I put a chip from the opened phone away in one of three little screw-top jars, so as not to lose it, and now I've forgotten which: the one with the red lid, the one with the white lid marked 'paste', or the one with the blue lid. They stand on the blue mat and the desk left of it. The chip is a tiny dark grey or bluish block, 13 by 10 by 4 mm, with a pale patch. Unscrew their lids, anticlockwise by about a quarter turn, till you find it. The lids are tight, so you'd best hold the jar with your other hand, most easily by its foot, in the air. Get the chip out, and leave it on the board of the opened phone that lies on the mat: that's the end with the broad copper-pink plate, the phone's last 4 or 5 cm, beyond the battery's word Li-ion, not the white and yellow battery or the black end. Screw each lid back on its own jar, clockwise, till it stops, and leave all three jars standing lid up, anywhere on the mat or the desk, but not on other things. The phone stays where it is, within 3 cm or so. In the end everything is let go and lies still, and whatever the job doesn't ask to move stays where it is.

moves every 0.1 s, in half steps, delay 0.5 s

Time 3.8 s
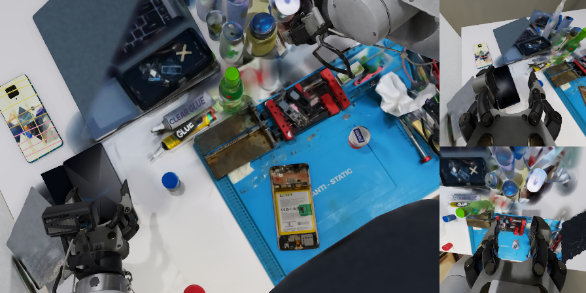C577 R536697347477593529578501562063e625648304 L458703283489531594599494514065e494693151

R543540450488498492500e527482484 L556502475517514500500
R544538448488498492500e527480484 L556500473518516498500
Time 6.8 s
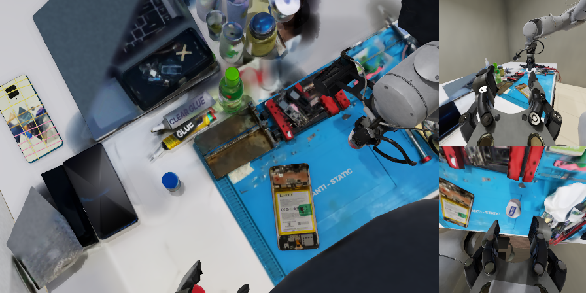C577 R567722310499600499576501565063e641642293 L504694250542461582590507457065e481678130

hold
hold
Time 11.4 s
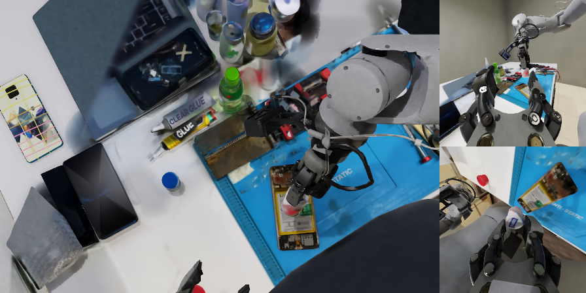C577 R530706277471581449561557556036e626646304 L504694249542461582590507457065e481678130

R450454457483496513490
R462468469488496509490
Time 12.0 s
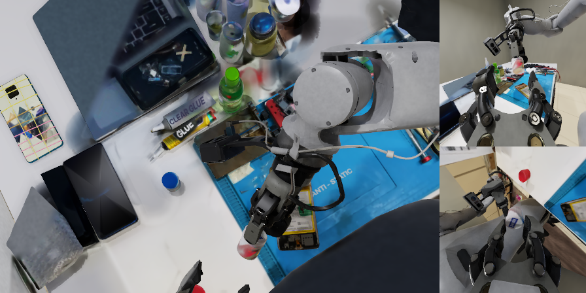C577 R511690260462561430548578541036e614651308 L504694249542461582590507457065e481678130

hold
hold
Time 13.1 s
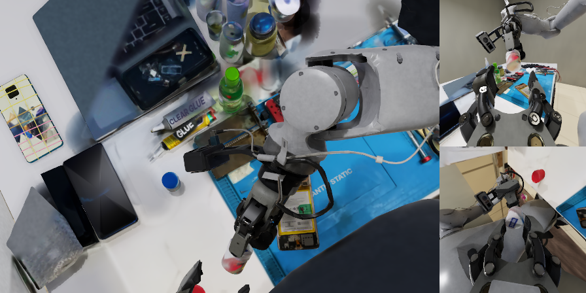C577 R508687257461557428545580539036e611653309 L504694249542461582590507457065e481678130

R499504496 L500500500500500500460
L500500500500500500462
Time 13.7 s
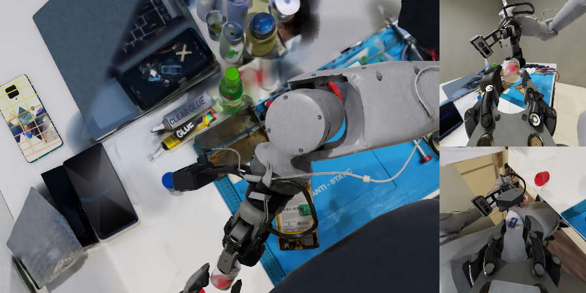C577 R504692251461557428545580539036e606656309 L504694249543461581590507456035e480678130

R500502500535450563490
R500500500540442572490
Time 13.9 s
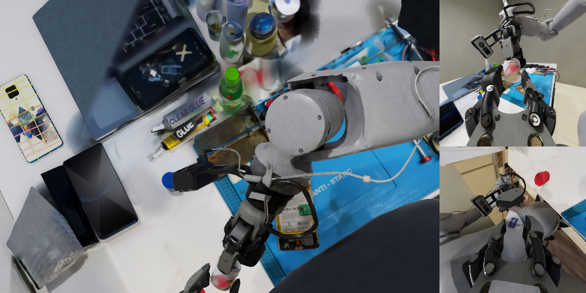C577 R504692251461557428545580539036e606656309 L504694249543461581590507456035e480678130

R500498500540442572490
R500500500540442572490
R501498498540442572490
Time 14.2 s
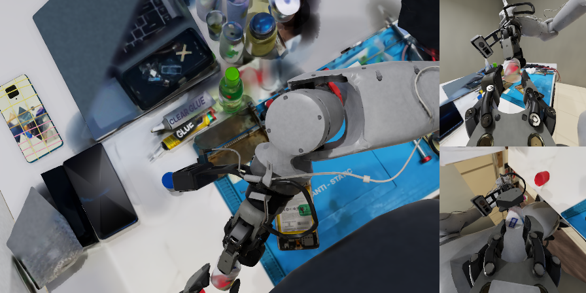C577 R504692252460557428533582546036e606656309 L503694249543461582590507456035e480678130

R501498498534450561490
R501498498526460552490
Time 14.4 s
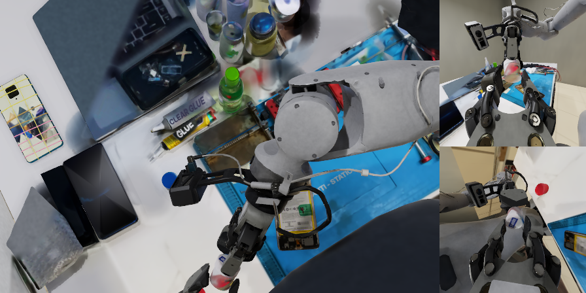C577 R504692252460557428498578563036e606655309 L503694249543461582590507456035e480678130

R501496503513480528490e505514493
R504492506502496505490
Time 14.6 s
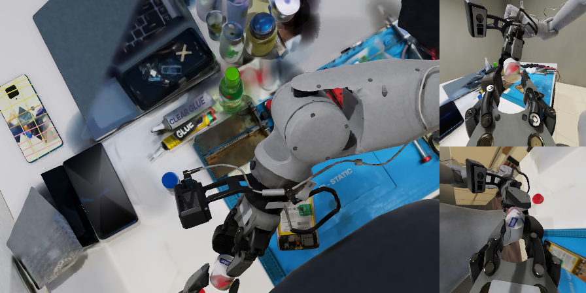C577 R504692252461557428472567569036e606655309 L503694249543461582590507456035e480678130

R512482521
R515476529
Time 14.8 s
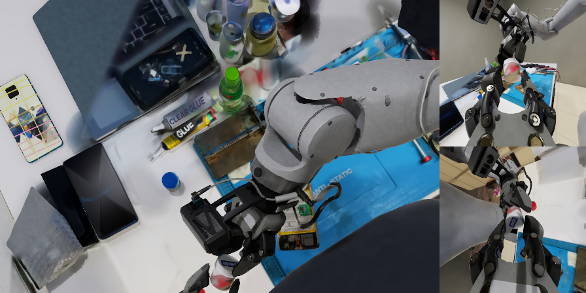C577 R504692252461558428437540566036e606656309 L503694249543461582590507456035e480678130

R513478530
R510484525
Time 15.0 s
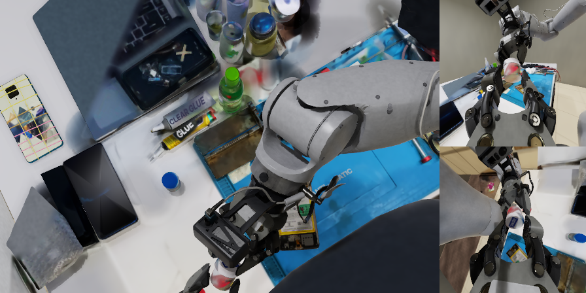C577 R504692252461557428427528562036e607657309 L504694249543461581590507456035e480678130

R507486522
R507488517
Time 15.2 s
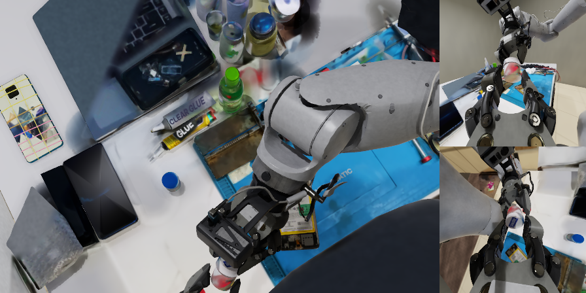C577 R504691253461557428427529562036e607657308 L504694249543461581590507456035e480678130

R505488515
R505490515
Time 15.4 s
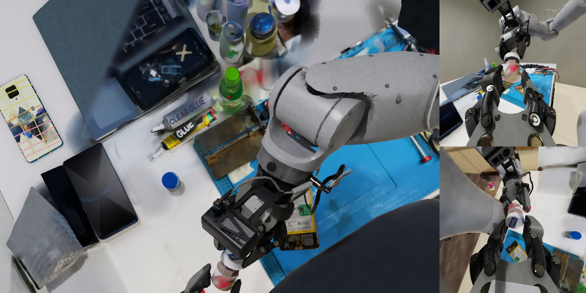C577 R506688255461557428427529562036e609655308 L504694249543461581589507456035e480678130

R505490515
R505490515
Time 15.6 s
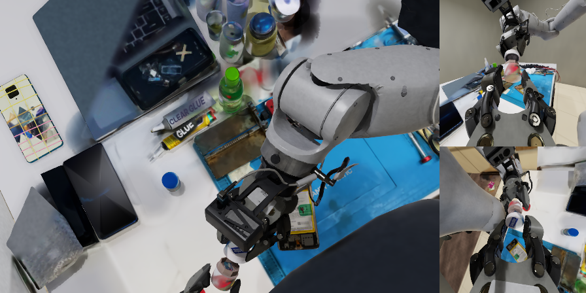C577 R507687257461557428427529562036e610654308 L504694249543461581590507456035e480678130

R504492512
R502496507
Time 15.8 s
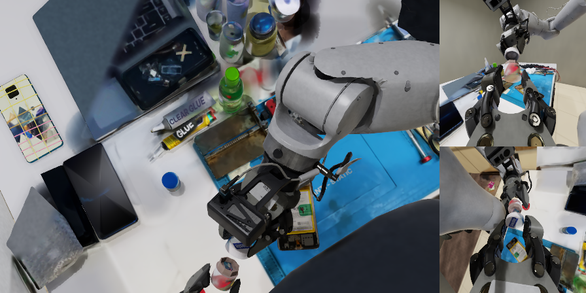C577 R508686259461557428427529562036e611653308 L504694249543461581590507456035e480678130

R501496503
hold
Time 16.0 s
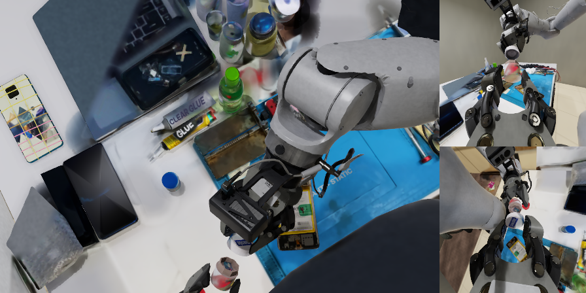C577 R508685260461557428427529562036e612653308 L504694249543461581590507456035e480678130

hold
hold
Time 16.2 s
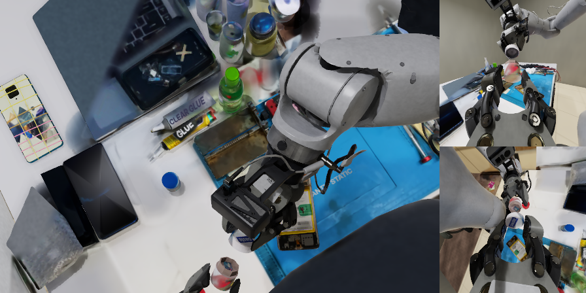C577 R509684261461557428427529562036e612652308 L504694249543461581590507456035e480678130

hold
hold
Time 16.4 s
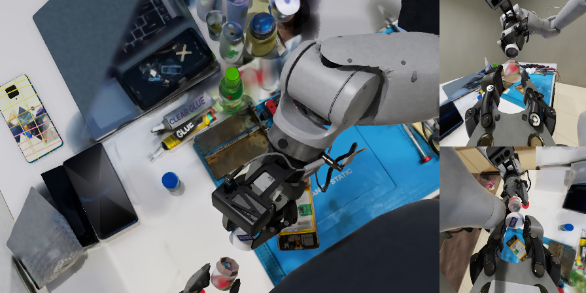C577 R509684261461557428427528562036e612652308 L504694249543461581590507456035e480678130

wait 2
R510498519494506498490 L509512512495504502490
R521494535489510496490 L517522525489510502490
R529494555486516493490 L527526537484514503490
R534492561484518490490 L531530545480516503490
R529496555488516492490 L526524539484514503490
R529496555487518493490 L526526541483514505490
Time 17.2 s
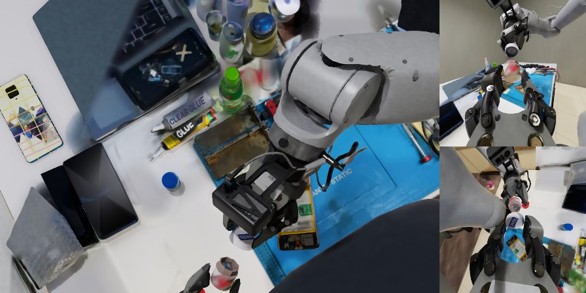C577 R510683262461556427428530562036e614651308 L504695250544463582589507455035e480679131

R534496559482520491490 L532534547479518505490
R529500551486516493490 L524522538486514504490
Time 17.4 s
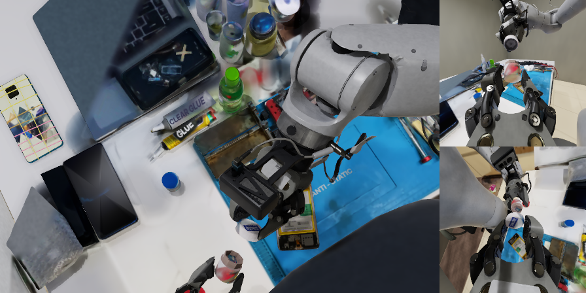C577 R512682267458553426431535564036e618650307 L507699254548469582587505450035e479681133

R526502547487514493490 L524522538487512506490
R529498549486516493490 L533534546480514508490
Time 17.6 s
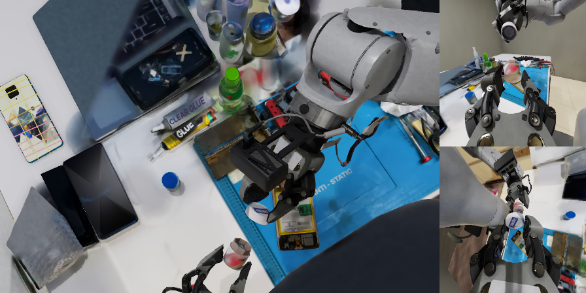C577 R515681271456551426435539565036e621649306 L509701257552474581584502447035e479683135

R527502548488516492490e522504485 L529526544485512505490e477526547
R524502545486516493490e518504485 L529526544488510509490e470522549
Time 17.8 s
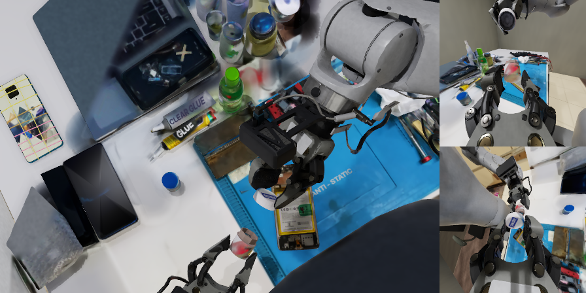C577 R519680278452547426442546567036e625648304 L513706263559484579580498440035e478686139

R525502543483518494490 L533538544484512515490
R527506544486516491490 L534532546486512514490
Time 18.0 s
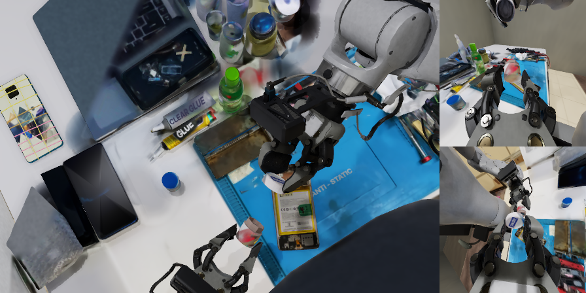C577 R522680282450545426446551567036e628647302 L515709267562489577578497437035e478689144

R526506541484516490490 L534528548490508516490
R523506538486516493490 L531530545490506517490e483516553
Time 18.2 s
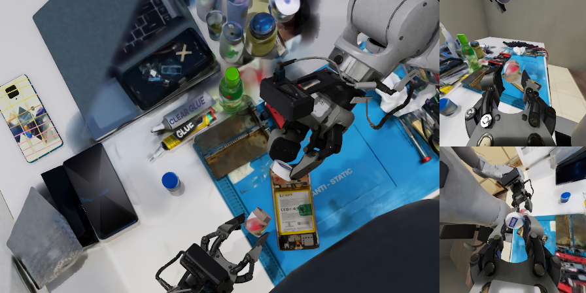C577 R525680287447543427451555568036e630647301 L518712272565495576575494434035e477692148

R520508533489514494490 L527522537493504514490e477510547
R517506525489510494490 L523520525495506513490
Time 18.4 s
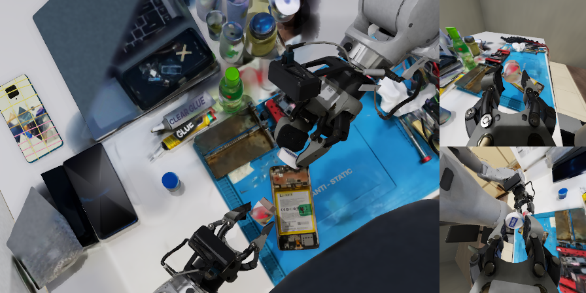C577 R527679291443540428457560567036e632647300 L521717276569504573573494432035e476694154

R512506515493506495490 L514512514497504508490
R509506516495506496490 L506502506
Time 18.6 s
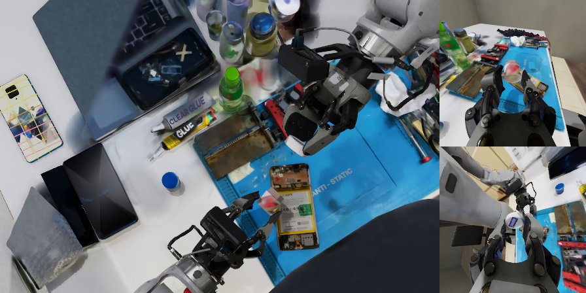C577 R529679295441537429462565566036e633646299 L524720281570511570571495430035e475697159

R513506517492508497490
R512506519491508497490 Le482498502
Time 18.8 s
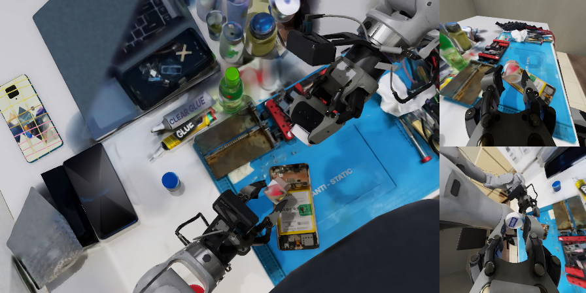C577 R531679299438536430467568565036e634646298 L527723285570517569571497429035e474698164

R512508515493506495490 Le480498503
R509506512495506496490 L501500496
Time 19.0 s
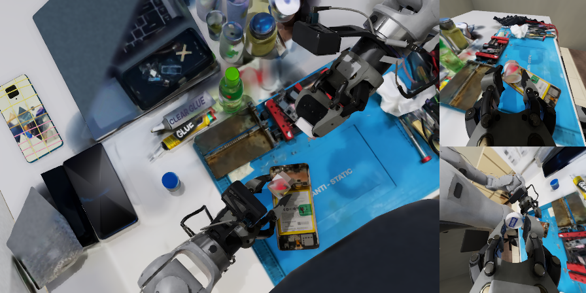C577 R533680301437535431469570564036e635646298 L529724287570520568570498428035e474699166

R509506512495504496490
R509506512495504496490
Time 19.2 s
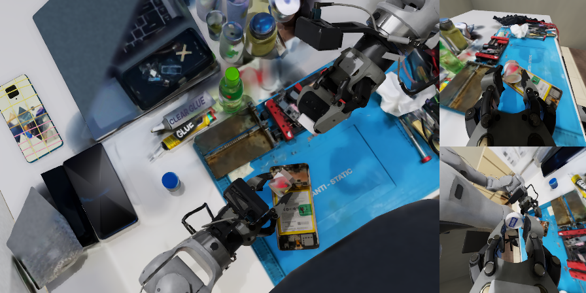C577 R533679303435534432471572563036e635646297 L529724287570521568570498428035e473699167

R506506513494506498490
R504504506
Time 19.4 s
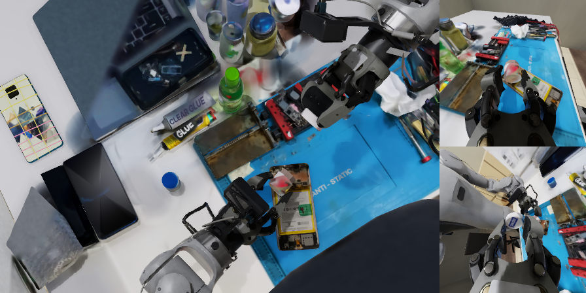C577 R535680304434533432473574562036e636646297 L529724287571521568569498428035e472699167

R504506501
R500504500
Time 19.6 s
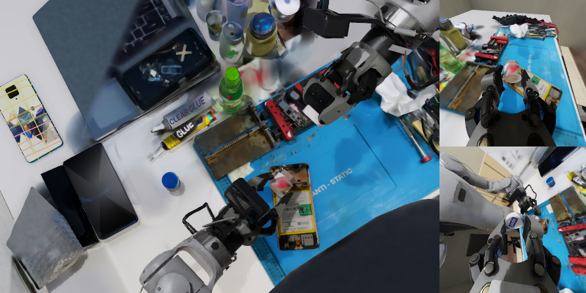C577 R536680305433533433475575561036e636646297 L529724287571521568569498428035e472699167

R500504500
hold
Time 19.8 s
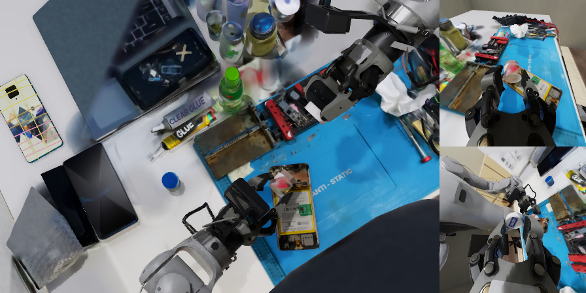C577 R536680307432532434477576561036e636646297 L529724287571521568569498428035e472698167

R501504498
hold
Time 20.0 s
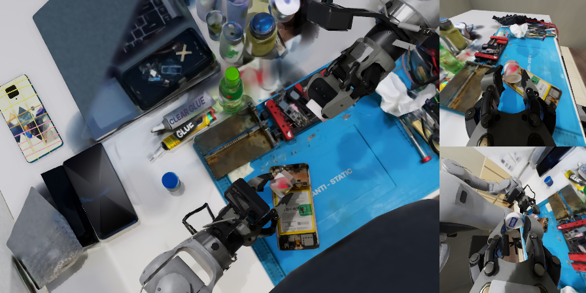C577 R536680307432532434477576560036e636646296 L529724287571521568569498428035e471698167

hold
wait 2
L502506501496502505490
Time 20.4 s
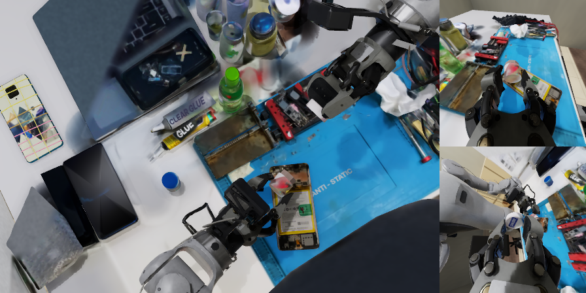C577 R536680307432532434477577560036e636646296 L529724287571521568569498428035e471698167

L502510501490502511490
L503512503485504518490
